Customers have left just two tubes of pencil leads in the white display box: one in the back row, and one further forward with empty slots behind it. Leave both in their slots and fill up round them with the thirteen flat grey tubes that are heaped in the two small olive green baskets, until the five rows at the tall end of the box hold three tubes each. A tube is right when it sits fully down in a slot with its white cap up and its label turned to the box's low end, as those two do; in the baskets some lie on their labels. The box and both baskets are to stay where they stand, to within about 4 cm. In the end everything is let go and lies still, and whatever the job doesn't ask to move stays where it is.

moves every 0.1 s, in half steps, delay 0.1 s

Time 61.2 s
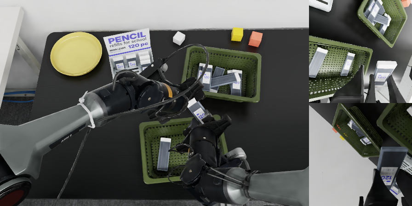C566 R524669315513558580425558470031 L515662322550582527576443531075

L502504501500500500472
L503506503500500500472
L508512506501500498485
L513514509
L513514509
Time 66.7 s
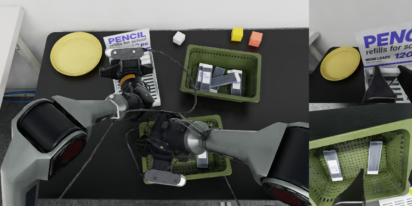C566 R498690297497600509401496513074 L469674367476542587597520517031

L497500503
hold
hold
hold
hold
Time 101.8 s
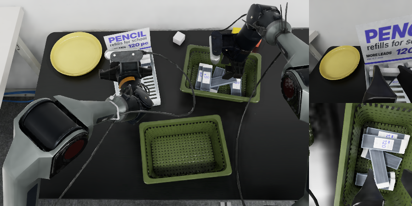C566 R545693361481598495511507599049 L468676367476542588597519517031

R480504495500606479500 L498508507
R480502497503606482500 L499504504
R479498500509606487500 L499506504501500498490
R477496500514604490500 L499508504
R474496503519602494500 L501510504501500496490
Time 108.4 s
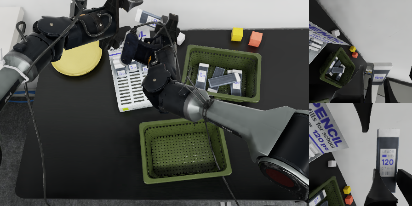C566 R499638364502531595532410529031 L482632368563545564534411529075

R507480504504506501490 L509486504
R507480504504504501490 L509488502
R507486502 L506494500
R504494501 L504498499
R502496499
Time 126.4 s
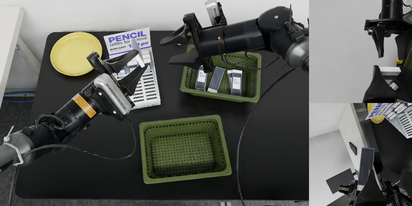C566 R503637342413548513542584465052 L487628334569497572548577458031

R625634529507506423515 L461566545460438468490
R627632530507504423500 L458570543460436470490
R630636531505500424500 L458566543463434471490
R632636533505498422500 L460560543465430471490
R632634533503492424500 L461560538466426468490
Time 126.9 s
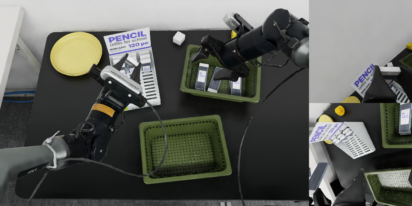C566 R527661346449585516578553468074 L480643343531511594580551468031

R632630533503488424500 L461566532463424465490
R623622531503484430500 L465572529464426462490
R617610531504482434500 L469574530464428462490
R586580525503484453500 L478574533473444470490
R557556519503488468500 L484570538479460479490
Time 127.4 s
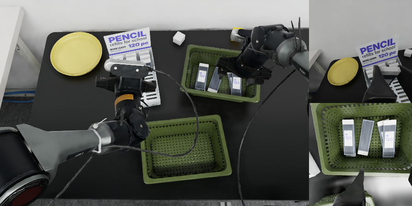C566 R552685350493599514597510478074 L474658350486534593597524506031

R529530513503492482500 L486560544488480489490
R515518508502496491500 L483548549496490495490
R506512507 L484538546
R504512505 L488530545
R504510505 L491524540
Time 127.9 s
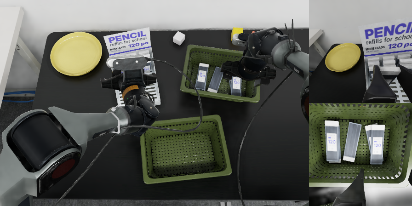C566 R557689351501599514598501481074 L471671358475543587596519519031

R502510506 L491518534502504501490
R502508506 L495512524
R500504506 L497504520
R499500504 L500498515
L501494510
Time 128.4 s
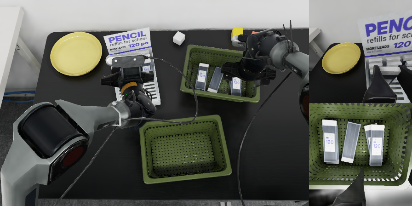C566 R558691351502599514598500482074 L469675362475543587596519518031

L500494508
L500494508
L500494508
L500494506
L501496504
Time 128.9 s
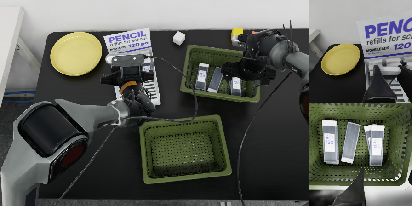C566 R558691352502599514598500482074 L469675363476542587597519518031

hold
hold
hold
hold
R500512506502500501474 L498502501
R501524512504500501474 L499504502
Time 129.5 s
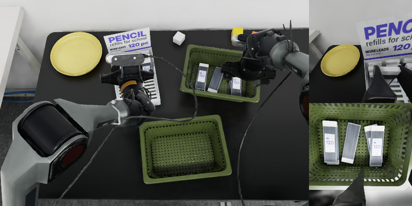C566 R557691352502599514598500482068 L469675364476542588597519517031

R503550516506500500487 L495510506
R504570513 L494516508
R506574505 L494518508
R507570494 L494518508498500499490
R505554488 L495512506
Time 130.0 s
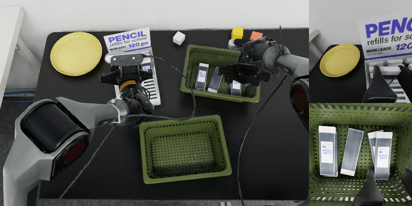C566 R557701356502598518598502482049 L468677365476542588597519517031

R505540488 L497510503
R505530490 L499508502
R505526490 L499510502502500499490
R504524491 L501508504501500498490
R504522493500500500500 L501508504503500495490
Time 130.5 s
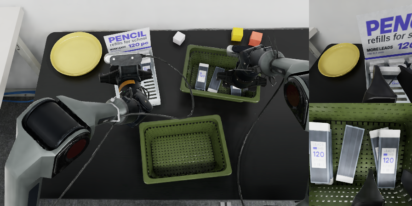C566 R557707356502598519598502482049 L468678366477542588597517517031

R504518493 L501508502
R504514493 L501506502
R505512490 L500504500499500498490
R505510488 L502504499
R505508488 L499506498
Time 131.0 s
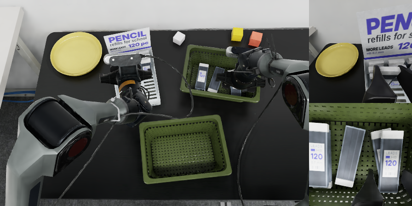C566 R557709356501598520598502483049 L468679366478542588597515518031

R505508488 L499508498
R505508488 L499510498
R505506490 L498512499
R505504494 L498512499
R503502497 L499510496
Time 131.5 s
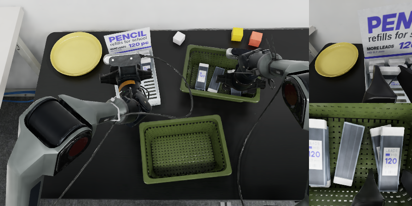C566 R557710355502598519598502483049 L468680367478542588597514518031

L499508496
L499506496
L499506496
L499506496
L499506496
L499506496
L499504496
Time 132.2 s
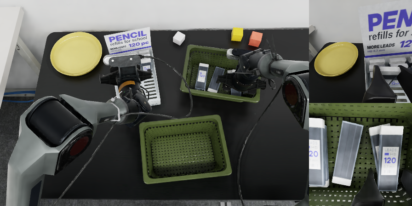C566 R558710355502598519598502482049 L468680367478542588597514518031

L498502499
hold
hold
hold
R500500500500500500473 L498500501499502498490
R500500500500500500473
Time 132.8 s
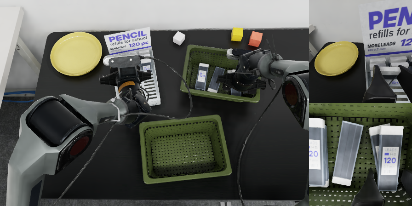C566 R558710355502598519598502482042 L468681366478542588597515517031

R500500500500500500487 L494502500499502490490
R500500500500500500491 L489502499499500484490
R500496500500500500491 L489508499501500483490
R500492500500500500491 L489514499502500485490
R501468502 L494520500501500489490
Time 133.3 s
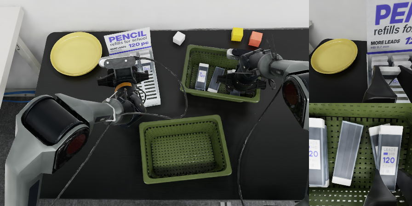C566 R558710355502598519598502482031 L466682366482544588598508517031

R501444502 L496526501
R501408502 L498524501
R499382502 L498520501
R493360504503498497490 L498512501500500500514
R488348503507492494490 L498506501501500502508
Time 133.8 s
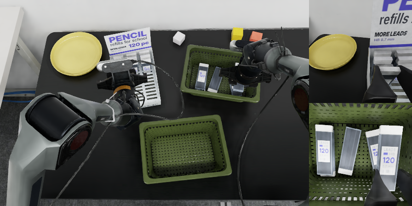C566 R558700355502598519598501482031 L466686366483544588599504516031

R476342505516478477490 L499498496
R464340506526464461490 L500490492
R449348512538454445490 L502470479501500498500
R443356520548448436490 L507448467
R439370526553448433490 L520418461499500473500
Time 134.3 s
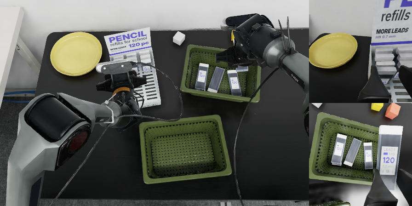C566 R552668357518592535598480502031 L465686364484545588599504516039

R437380527557448430490 L530402460494502452500
R434402525557448430490 L539388476487508425500
R432416524557448430490 L545384491482510407500
R429436522550450436490 L548378501476514403537
R430450518545452441490 L552372506474518403537
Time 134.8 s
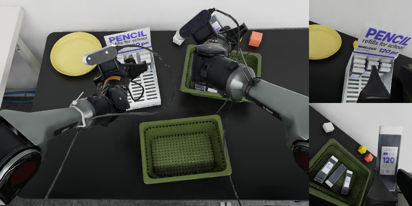C566 R536649363530557576570432524031 L472665359508553584592463514046

R449472511532468460490 L559362508473524412522
R468482505522480475490 L558358506471528421500
R488486503513494488490 L557358502469530434500
R498486501509500495490 L554360499467532445500
R502488499506504498490 L565396500470530461500
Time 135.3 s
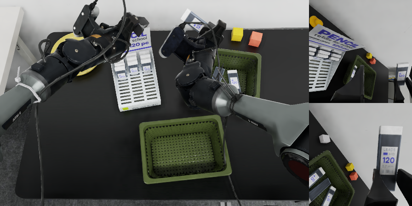C566 R527646365522538590547415524031 L484638362552552568558420516075

R504490499504504499490 L578432505471528473500
R504490499504504499490 L599496519479518485500
R504490499504504499490 L616538527485512492500
R504490499 L612554534493506498500
R502492499 L595550541
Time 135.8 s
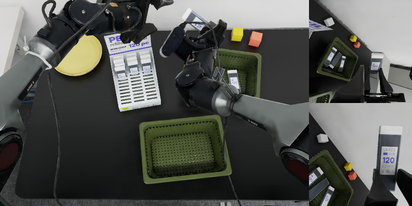C566 R528645365524537590546414523031 L501632366568552551548415522075

R500494500 L561526537
R498496501 L537508529505498496500
R498496501 L520494517507500496500
L512486511507500496500
L508484506505500496500
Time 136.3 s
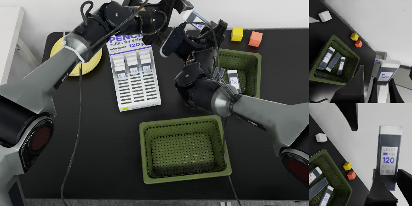C566 R528645365524536590546414522031 L511640371568553550549416523075

L508482506
L508484506
L507484504
L507490502
L504492501
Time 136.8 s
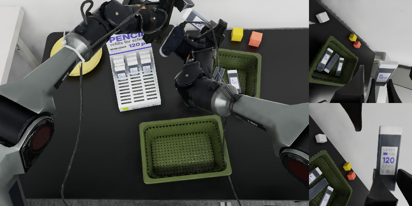C566 R528645365524536590546414522031 L511639372568552551548415522075

L504496501
hold
hold
hold
hold
L502502501501500502472
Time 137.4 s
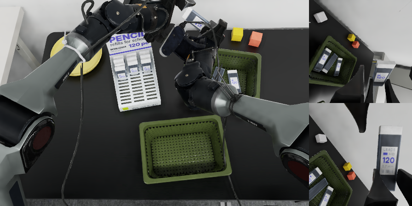C566 R528644365524536590546414522031 L512638372569551551547415522075

L505502503500502500472
L510506507500504500485
L513510511
L515512510500506500500
L516512506499506498500
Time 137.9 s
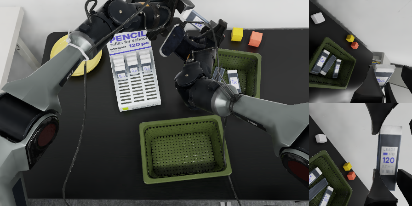C566 R528644365524536590546414522031 L514638374569550552547414521047

L511510501498506501500
L508506498
L505502494498504501475
L502502493498504501475
L502504493498504501488
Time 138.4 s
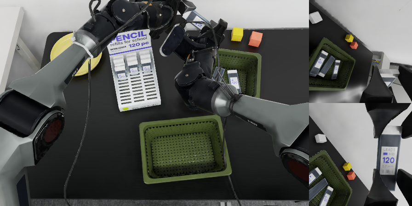C566 R528644365525536590546414521031 L516640375570550551547414520035

L500502494498504501492
L500502494498504501492
L500502494498502501492
L501500496
hold
R498502501500498500516
R498502501500500500516
R498502501500500500509
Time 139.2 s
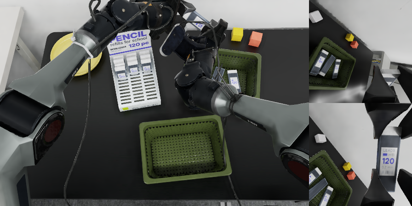C566 R528644365525536590547414521041 L516640374571551549547414520031

L497496505
L497498505
L497496505
R498498492 L497498503
R497494482 L497498503
R519490465500506500500 L486506494507492504490
R546486451500512500500 L478512488514488506490
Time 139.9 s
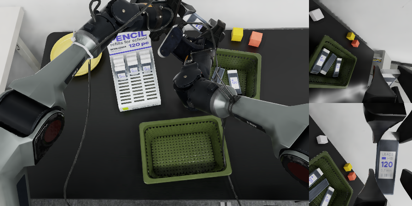C566 R526644363523536590546414522046 L515641374571551549548415520031

R595492454499522498500 L459524474523478514490
R631500464500530500500 L444534466529472521490
R625504479500530500500 L427546456535466536490
R606504486502526499500 L414552454540464547490
R564500492502516499500 L402556449541464561490
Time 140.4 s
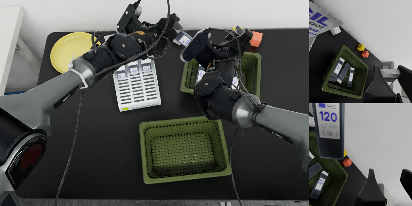C566 R543643357534536587549414517046 L505649366553551568558420514031

R538498493502510499500 L395558447541464569490
R521496494501506498500 L392558450536466581490
R517496495 L393556454533468584490
R517496495 L413550479525476572490
R515496496 L430554503517482558490
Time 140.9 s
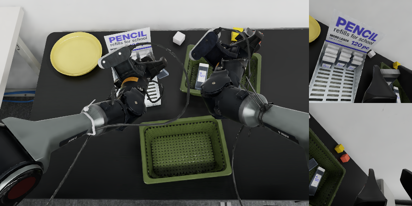C566 R547644356538536585550414515046 L485660355511546588588455513031

R513496496 L462554528509490537490
R510496497 L486550539503496526490
R506498498 L505540546503498518490
L512530549503500516490
L511526545502500514490
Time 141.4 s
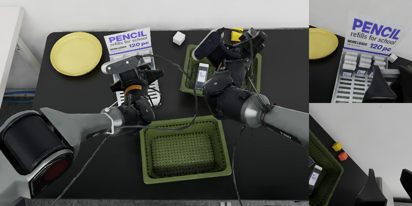C566 R549643356539536585549414513046 L480670358496543590595474517031

L507524540501500512490
L503520530501498510490
L498518523500498508490
L496512514
L493506510
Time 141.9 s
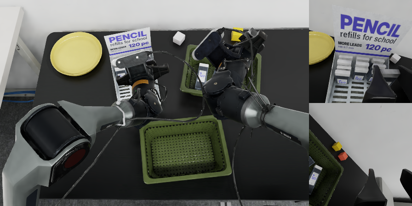C566 R549643356540536585549414513046 L483674364494543590597481515031

L492504509
L492504509
L491504507
L491504507
L493502506
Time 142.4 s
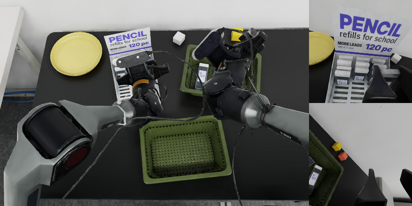C566 R549643356540536585549414513046 L483675365493543590597482516032

L495500504
hold
hold
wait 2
R500514506496506509500 L501502502
R501530510490514517500 L501504504
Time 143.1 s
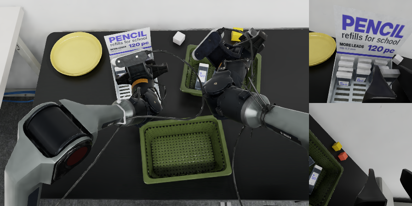C566 R549643356540536585549414513046 L482675366492542590597482517032

R496566524481530541500 L501508510
R489600534472544560500 L502510514501500502490
R482624538468552576529 L504510515
R476636538467556582529 L504508513501500504490
R470638540471558585516 L505506509
